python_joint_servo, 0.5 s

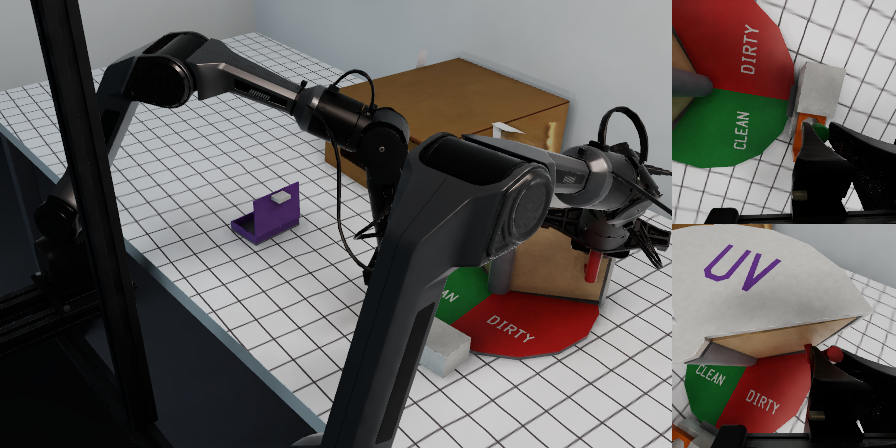R joints 6 114 -87 37 33 -50, 518 -183 119, 56 34 -76, 52 -85 0, 15. L joints -52 122 -98 -8 58 27, 295 -73 64, 6 -22 -97, -95 -31 1, 23. Camera -207 -587 626, 51 68 -53, 80 -60 0
right.servo_j([0.106, 1.998, -1.524, 0.637, 0.577, -0.881])
right.gripper.move(0.015)
left.servo_j([-0.915, 2.136, -1.709, -0.141, 1.007, 0.464])
left.gripper.move(0.023)

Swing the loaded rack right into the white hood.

right.servo_j([0.108, 2.000, -1.523, 0.649, 0.562, -0.880])
right.gripper.move(0.013)
left.servo_j([-0.916, 2.137, -1.701, -0.147, 0.997, 0.467])
left.gripper.move(0.016)
